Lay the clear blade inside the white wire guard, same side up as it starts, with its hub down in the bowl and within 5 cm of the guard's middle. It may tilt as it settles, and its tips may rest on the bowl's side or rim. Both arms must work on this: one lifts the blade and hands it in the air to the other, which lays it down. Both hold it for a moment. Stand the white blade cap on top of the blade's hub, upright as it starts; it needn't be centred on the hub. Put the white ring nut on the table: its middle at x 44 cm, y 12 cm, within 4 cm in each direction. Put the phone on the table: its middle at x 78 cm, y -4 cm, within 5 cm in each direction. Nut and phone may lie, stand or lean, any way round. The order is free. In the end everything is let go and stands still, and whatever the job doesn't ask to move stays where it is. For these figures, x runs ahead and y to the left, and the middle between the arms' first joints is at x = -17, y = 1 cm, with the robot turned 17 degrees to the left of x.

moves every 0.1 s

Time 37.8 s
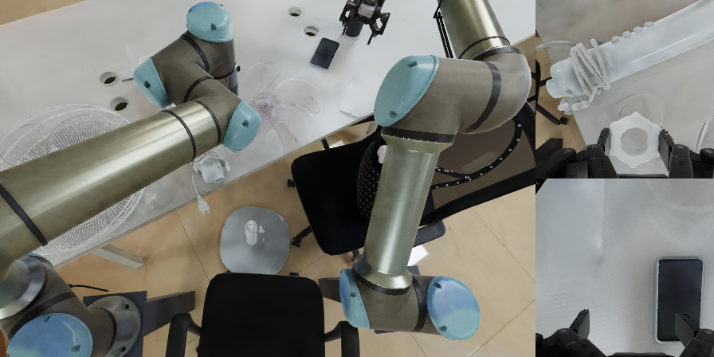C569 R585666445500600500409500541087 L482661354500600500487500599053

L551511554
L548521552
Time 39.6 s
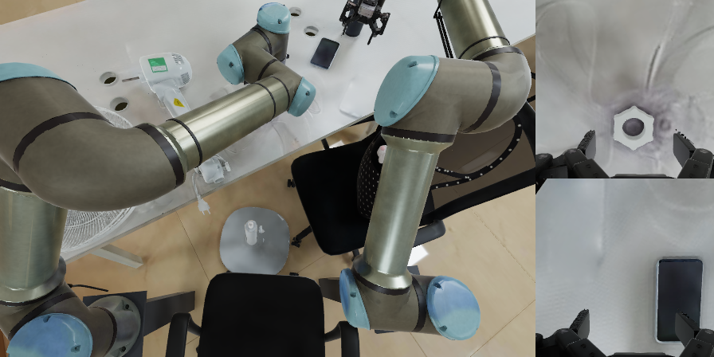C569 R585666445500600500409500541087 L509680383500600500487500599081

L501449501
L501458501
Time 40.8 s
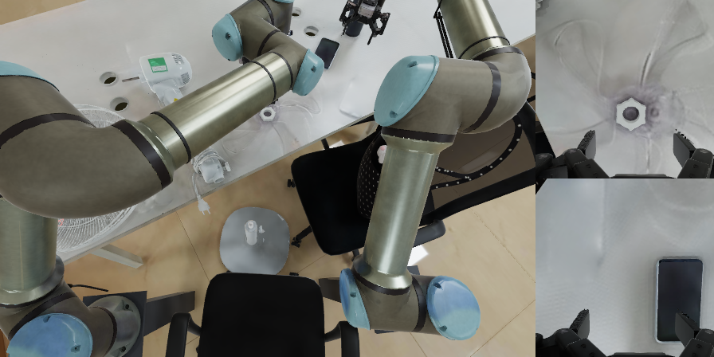C569 R585666445500600500409500541087 L509665384500600500487500599081

hold
hold
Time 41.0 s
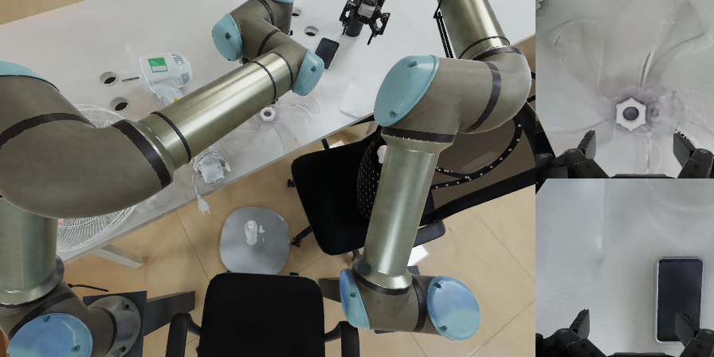C569 R585666445500600500409500541087 L509665384500600500487500599081

hold
hold
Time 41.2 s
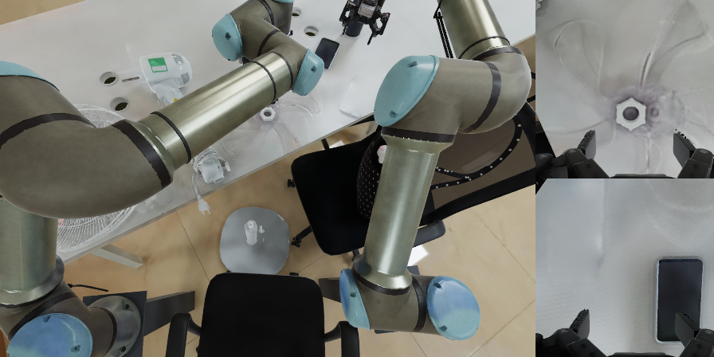C569 R585666445500600500409500541087 L509665384500600500487500599081

hold
hold
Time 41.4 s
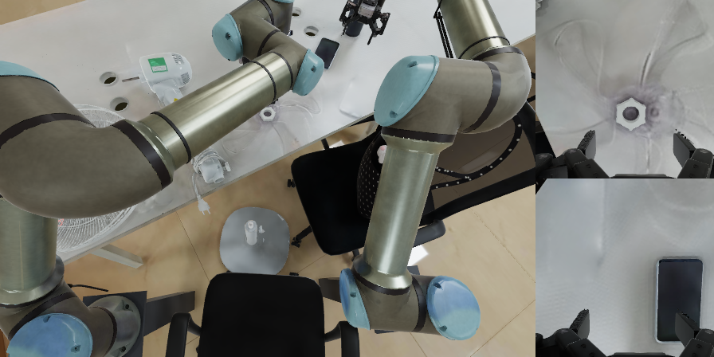C569 R585666445500600500409500541087 L509665384500600500487500599081

hold
hold
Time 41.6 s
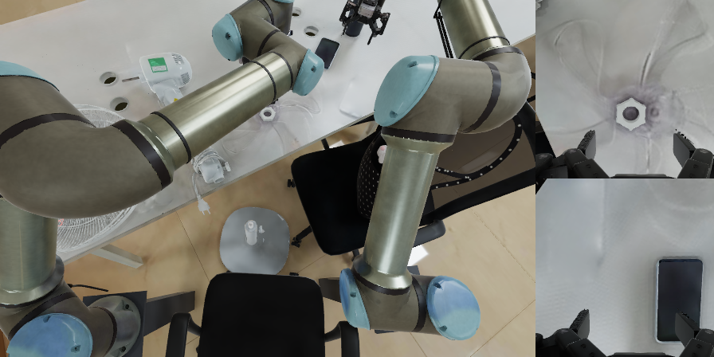C569 R585666445500600500409500541087 L509665384500600500487500599081

done
